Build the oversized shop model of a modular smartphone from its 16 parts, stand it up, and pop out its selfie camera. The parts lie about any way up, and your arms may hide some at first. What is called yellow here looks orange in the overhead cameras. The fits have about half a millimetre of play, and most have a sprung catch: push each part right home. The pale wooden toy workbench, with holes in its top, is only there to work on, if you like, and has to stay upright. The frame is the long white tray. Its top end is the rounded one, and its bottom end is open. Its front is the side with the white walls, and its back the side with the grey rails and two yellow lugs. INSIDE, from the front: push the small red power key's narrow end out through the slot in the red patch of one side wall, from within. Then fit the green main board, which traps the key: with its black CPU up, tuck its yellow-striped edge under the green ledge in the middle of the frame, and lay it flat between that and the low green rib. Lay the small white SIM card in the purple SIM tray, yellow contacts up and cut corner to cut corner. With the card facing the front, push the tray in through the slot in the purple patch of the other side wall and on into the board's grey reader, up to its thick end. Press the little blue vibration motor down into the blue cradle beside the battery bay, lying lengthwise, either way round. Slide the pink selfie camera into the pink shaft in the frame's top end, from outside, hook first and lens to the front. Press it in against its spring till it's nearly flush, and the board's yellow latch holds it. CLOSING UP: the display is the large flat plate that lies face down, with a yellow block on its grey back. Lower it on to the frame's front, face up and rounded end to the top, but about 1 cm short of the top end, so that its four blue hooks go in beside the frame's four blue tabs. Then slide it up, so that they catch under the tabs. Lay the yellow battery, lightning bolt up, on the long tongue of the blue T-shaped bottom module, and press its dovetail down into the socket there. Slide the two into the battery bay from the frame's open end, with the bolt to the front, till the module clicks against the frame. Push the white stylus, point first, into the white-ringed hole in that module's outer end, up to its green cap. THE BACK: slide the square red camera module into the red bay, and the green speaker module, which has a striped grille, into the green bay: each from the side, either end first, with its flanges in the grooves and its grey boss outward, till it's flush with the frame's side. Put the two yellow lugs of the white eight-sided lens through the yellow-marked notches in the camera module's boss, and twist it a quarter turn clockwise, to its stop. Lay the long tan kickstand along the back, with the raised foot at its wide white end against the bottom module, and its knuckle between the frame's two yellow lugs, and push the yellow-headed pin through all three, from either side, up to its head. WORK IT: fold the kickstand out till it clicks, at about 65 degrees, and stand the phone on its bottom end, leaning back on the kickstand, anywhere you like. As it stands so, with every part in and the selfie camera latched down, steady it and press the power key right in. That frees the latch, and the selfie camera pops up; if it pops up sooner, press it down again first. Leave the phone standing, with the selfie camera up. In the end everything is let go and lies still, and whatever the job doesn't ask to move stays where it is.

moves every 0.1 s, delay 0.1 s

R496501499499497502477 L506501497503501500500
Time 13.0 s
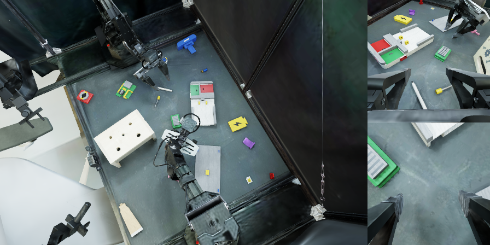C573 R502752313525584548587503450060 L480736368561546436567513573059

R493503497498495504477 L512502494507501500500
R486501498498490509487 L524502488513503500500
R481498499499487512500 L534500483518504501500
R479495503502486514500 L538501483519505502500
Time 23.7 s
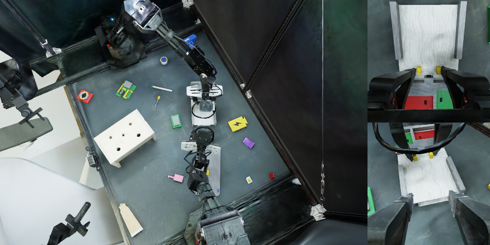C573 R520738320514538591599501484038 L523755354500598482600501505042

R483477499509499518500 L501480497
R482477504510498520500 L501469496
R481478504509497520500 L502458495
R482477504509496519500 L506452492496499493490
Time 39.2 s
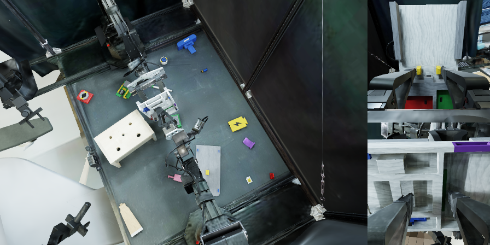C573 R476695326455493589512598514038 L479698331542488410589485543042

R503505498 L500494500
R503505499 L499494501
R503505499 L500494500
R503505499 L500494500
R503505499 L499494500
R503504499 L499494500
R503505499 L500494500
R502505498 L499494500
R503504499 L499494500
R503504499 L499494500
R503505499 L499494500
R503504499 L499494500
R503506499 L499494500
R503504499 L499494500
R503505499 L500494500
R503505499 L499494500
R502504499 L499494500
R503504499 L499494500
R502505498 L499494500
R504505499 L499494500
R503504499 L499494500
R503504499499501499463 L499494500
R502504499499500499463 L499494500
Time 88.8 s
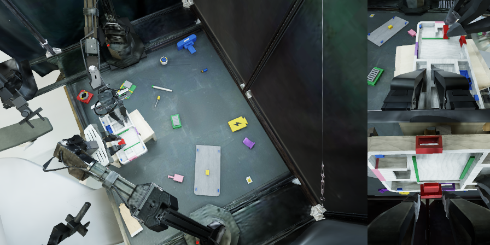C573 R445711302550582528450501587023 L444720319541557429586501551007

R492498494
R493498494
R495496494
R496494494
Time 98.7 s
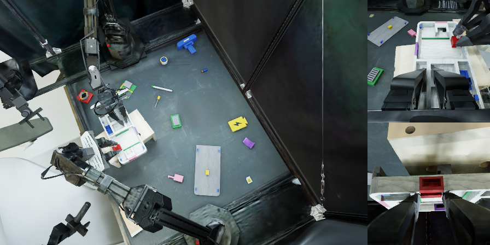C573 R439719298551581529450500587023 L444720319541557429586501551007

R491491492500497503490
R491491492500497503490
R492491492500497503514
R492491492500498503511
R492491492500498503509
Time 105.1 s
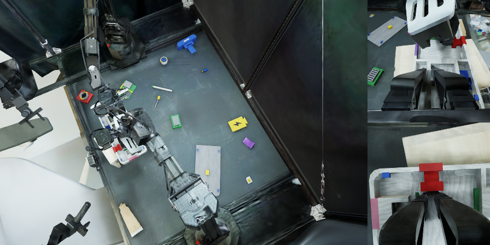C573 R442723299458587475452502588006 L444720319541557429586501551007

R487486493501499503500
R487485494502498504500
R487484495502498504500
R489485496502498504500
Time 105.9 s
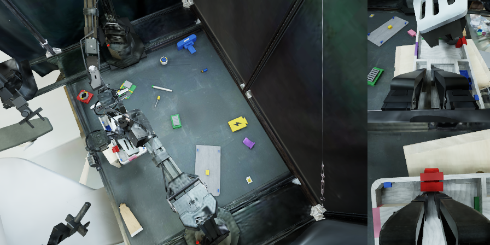C573 R440723298458587475453502588006 L444720319541557429586501551007

R492487497501498503500
R492487496501498503500
R492487496501498504500
R491487497502498504500
R492487497501499503500
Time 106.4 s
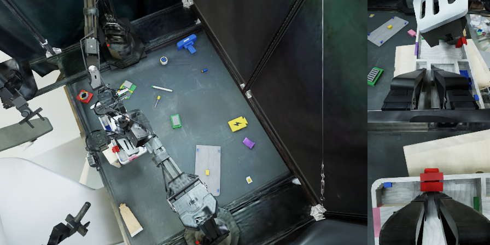C573 R440723298458587475453502588006 L444720319541557429586501551007

R492487496501498503500
R492487497501498503500
R492487498502499504500
R492488497502499503500
R492487497501498503500
R492487496501498503500
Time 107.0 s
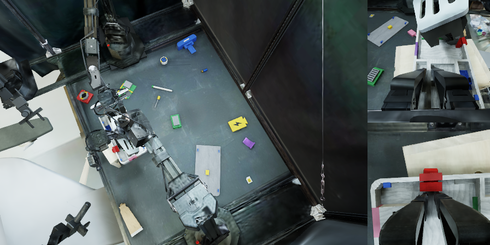C573 R440723298458587475453502588006 L444720319541557429586501551007

R492488497501499503500
R492488497501499503500
R492488497501498503500
R492488496501498503500
R491488497502498504500
R491488496502499504500
R490488496501498503500
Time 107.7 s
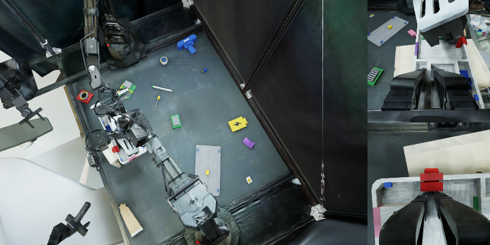C573 R440723298458587475453502588006 L444720319541557429586501551007

R489488493501498503500
R489488493501498503500
R489488494501499503500
R489488494501498503500
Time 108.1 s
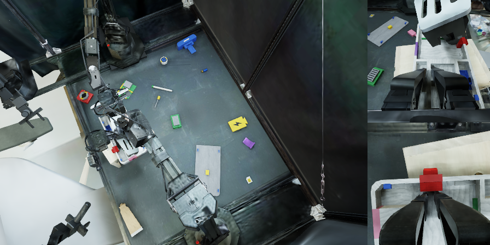C573 R440723298458587475453502588006 L444720319541557429586501551007

R490488494501498503500
R490488494501498503500
R490488495501498503500
R490488495501498504500
R490488495501498503500
R490488494501498503500
R489488494501498504500
R489488495501498504500
R490488494501498503500
R490488494501498503500
R489488494501498504500
R489488494501498503500
R490488495501498503500
R490488494501498503500
R489488494501498503500
R490487494501498504500
R490488494501498504500
R493487496501498504500
R496487498501498504500
R500481498501498504500
R504476497501498503500
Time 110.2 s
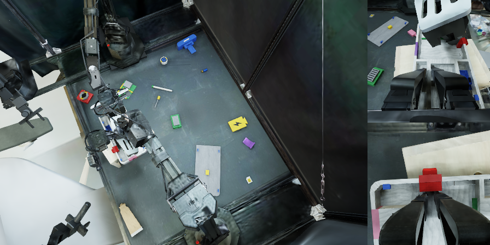C573 R440723298458587475453502588006 L444720319541557429586501551007

R505470494501500505540
R503464492502502507540
R501468493503507511530 L500499500500500500516
R498475491503511514511 L500499499500501500516
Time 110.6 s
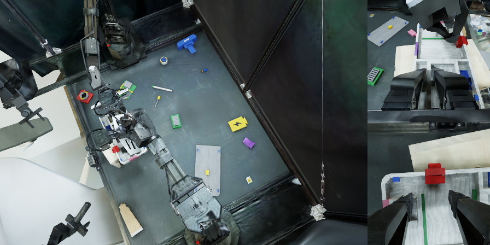C573 R443718297455586476454501589042 L444720319541557429586502551008

R498481495504516516500 L500500500500500500512
R499482497504518516500
R499484497504517515500 L502500501
R498484497504517515500 L502500501
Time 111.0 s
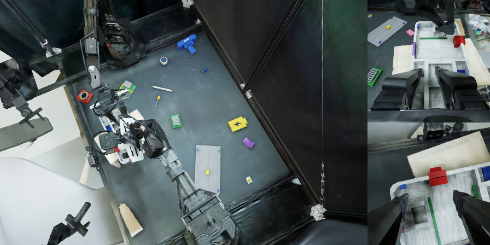C573 R443715295440579489472492596048 L443720319540557428587502550021

R499486497503518515500 L502495501
R499485498503519515500 L502491501
R500485499503519515500 L498482508
R500486498503519515500 L492474514
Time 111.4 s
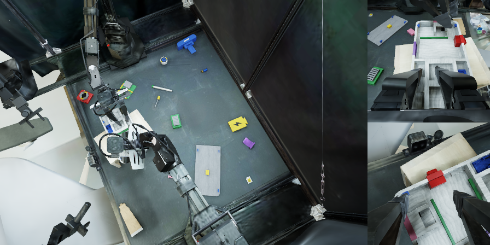C573 R444714294428570506496487599048 L444720320541558430586501550021

R500487497503519514500 L487475523497496504517
R500488498503518513500 L483482530497493507517
R498488495502517512500 L483493535499490510510
R498490495501517511500 L484499537499488512500
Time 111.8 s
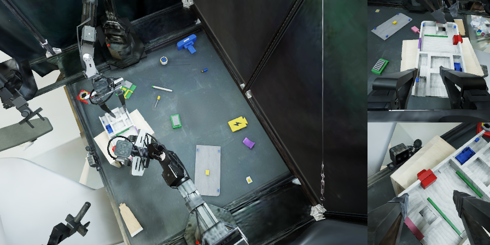C573 R447713294424559527522485596048 L440714328542560432583506556037

R498491496501513509500 L488500527499490509500
R498491496501513508500 L488505527501491508500
R499491496500514508500 L487509531503490509500
R498493495500512507500 L489509528503491508500
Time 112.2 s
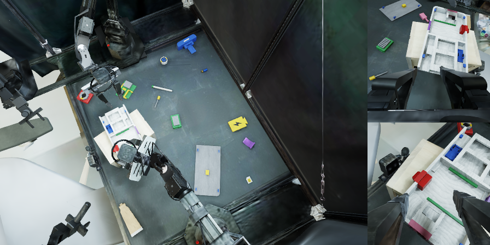C573 R448712293425552541541486590048 L435716340543566438573516567038

R499493495499512507500 L488514527504492507500
R500494496499512506500 L488518529505491507500
R499494496499511506500 L488519528506492506500
R499496496498511505500 L488521527507493505500
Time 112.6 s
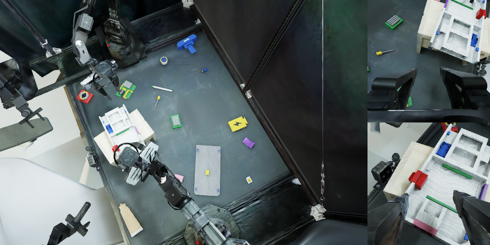C573 R449712292430548553555490583048 L431722350543574447562518576038

R500496496498512505500 L488525527508493505500
R500496495498513504500 L489527528509493504500
R499497495498512503500 L489529527509493503500
R499497495497512503500 L490531526510494502500
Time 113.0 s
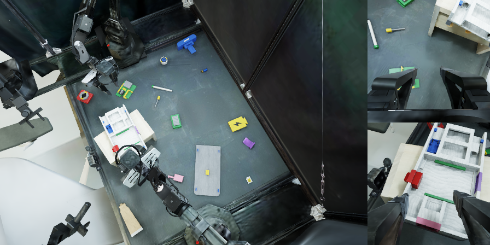C573 R450712291438547562568494573048 L427731361542581459553514583038

R500498495497512503500 L490531525510495502500
R499497496498509502500 L493524519508496501500
R499496496498508501500 L496521515507497500500
R499498496497509501500 L498521513506498500500
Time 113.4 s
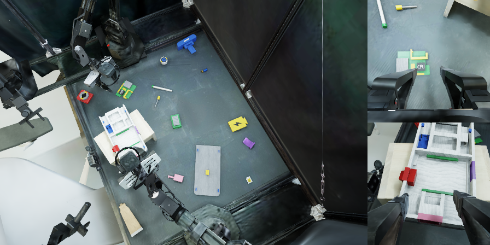C573 R452713290447548569578496562048 L423741369542586471547506588038

R497496496497509501500 L498520510505498500500
R494495497498507501500 L499517508504498500500
R493493498499504502500 L499512506
R492496499499503501500 L501509503
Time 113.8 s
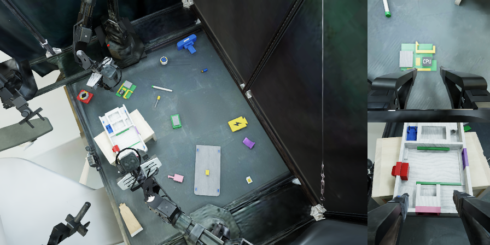C573 R453715289456552573585497553048 L423747372542588478544502590038

R492498500499503501500 L502507501
R492500500499504501500 L503507499
R491499499500502502500 L503505499
R490498500 L503503499
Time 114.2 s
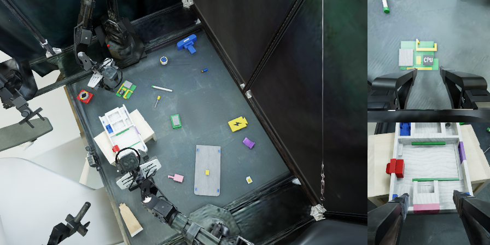C573 R454717289461554575588497548048 L423750373542588478545501589038

R490498501 L503501499
R491500500 L504501500
R492498499 L503500500
R493498498 L503500500
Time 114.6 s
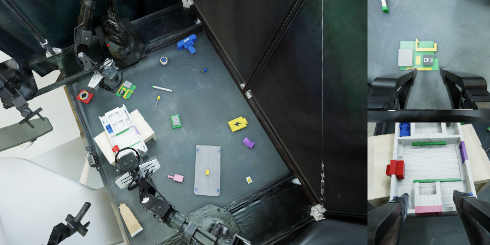C573 R453718290461553575588498547048 L423750372542588478545501589038

R494497498 L503500500
R494498498 L503500500
R494496498 L503500500
R494498498 L503500500
R494497498 L503500499
R494497498 L503500500
R494497498 L503499499
R494497498 L503500499
R495498498 L503500500
R494497498 L503500500
R495497498 L503500500
R495497498 L503500500
R495497499 L502500500
R495499499 L504504498
R495500500 L507509497
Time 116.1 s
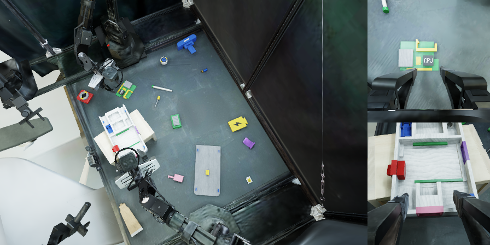C573 R452718290461553575588498547048 L423751372542588478545501589038

R495502502 L509513497
R495503502 L509514497
R497504503 L507513498
R497502502 L505509497
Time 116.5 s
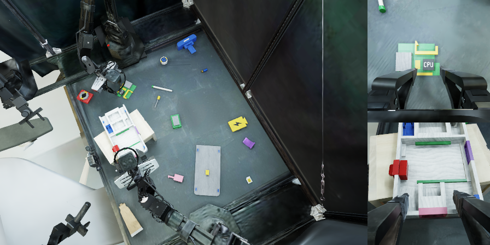C573 R451719290460553575588498548048 L425755371542588478545501590038

R499504503 L505507498
R499505504 L505507498
R499506505501500501500 L505507499
R499506505 L504505499
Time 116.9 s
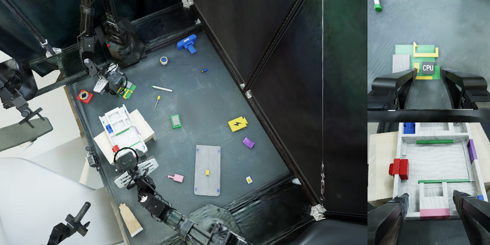C573 R450721291459552575588499548048 L426758371542588478545501589038

R499507504 L503502500
R500505503 L503501500
R500504501 L502501501
R501502501 L502501501
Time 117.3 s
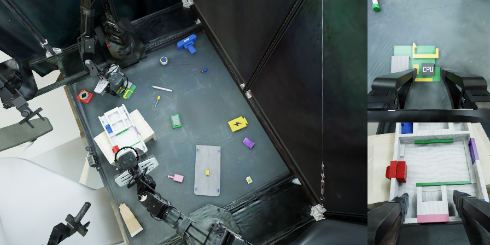C573 R450722292459551576587499548048 L427758370542588478545501589038

R500503500
R501502500 L503500501
hold
L502501501
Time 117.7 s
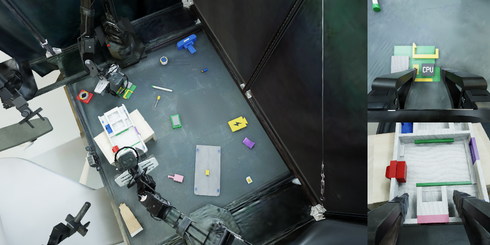C573 R450723292459551575587499549048 L427758370542588478545501589038

L502501501
L502500501
L502500501
L501500501
L502501502
L501500501
hold
L502501502
L502500501
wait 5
R500500500500500500460 L501502501
R500500501500500500460 L501502501
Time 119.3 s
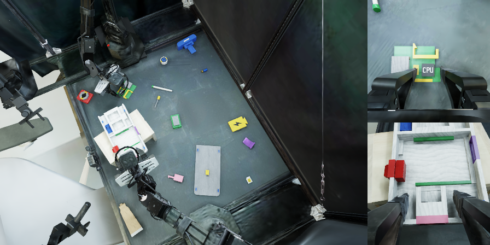C573 R450723292459551575587499548041 L427759370542588478545501589038

R499500500500499500466 L500502500
R499500500500500501469 L500503501
R499499500500500501468 L500503501501500500462
R499500499500500500468 L500502501501500500462
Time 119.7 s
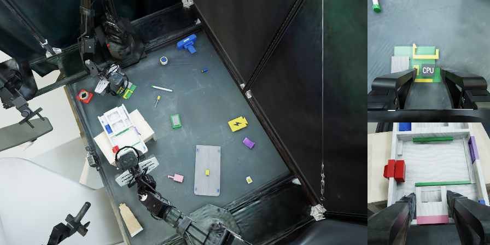C573 R450723292459551575587499548033 L427758370543588478545501590031

L499501501501500501476
L499501501501500501480
L499501501501500500480
L499501500500500500480
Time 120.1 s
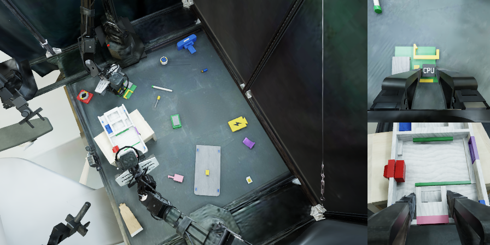C573 R450723292459551575588500548033 L428758370543588478545501589022

hold
hold
L499501501
L499501501
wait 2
L498499500
L499498501
L500486499
L499475498
L499464490497500500490
L498459482494500500490
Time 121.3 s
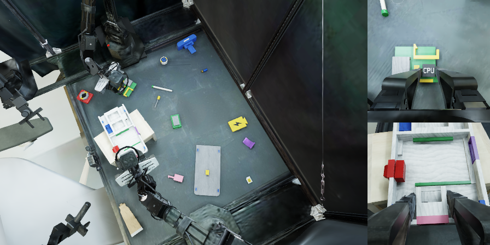C573 R450723292459551575588499548033 L428754372543588480545499589022

L499463481494500500490
L500462479494500500490
L501459477493500500490
L501455477493500500490
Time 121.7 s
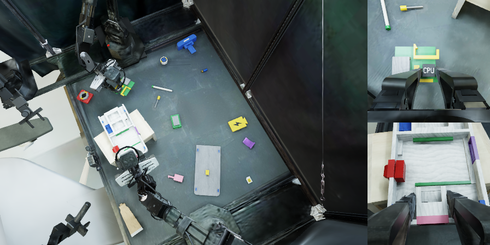C573 R450723292459551575588499548033 L428743367544586476545502589022

L501468483495500500490
L501468483495500500490
L501463479495500500490
L501456476494500500490
